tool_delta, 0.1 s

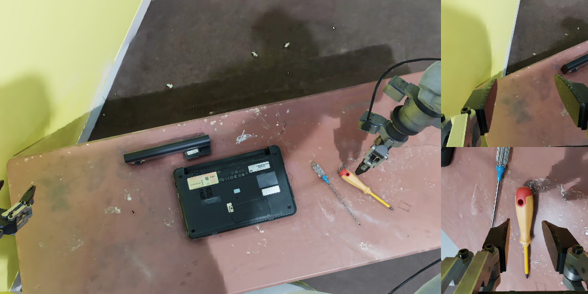R 327 1178 240, -28 89 -35, 56 45 70, 35. L -382 968 159, 11 71 70, 99 0 -16, 56. Camera 1238, 0 97 24, 100 0 0

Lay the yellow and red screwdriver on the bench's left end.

R500500515501498497499 L500500500500500500501
